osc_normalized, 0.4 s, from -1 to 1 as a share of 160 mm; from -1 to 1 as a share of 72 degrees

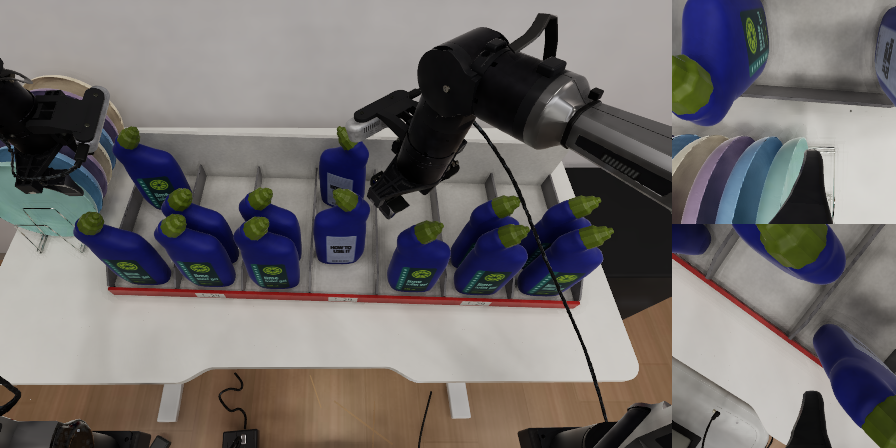R 308 -96 279, 7 7 -99, 60 -80 -1, 60. L 358 364 276, 11 -1 -99, -99 -3 -11, 61. Camera 1 4 725, 51 -1 -86, -1 -100 1

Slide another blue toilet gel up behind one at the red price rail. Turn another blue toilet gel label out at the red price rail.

[0.108, 0.209, -0.004, 0.082, 0.035, -0.658, -0.21, 0.329, -0.028, 0.006, 0.003, -0.047, 0.038, -0.23]
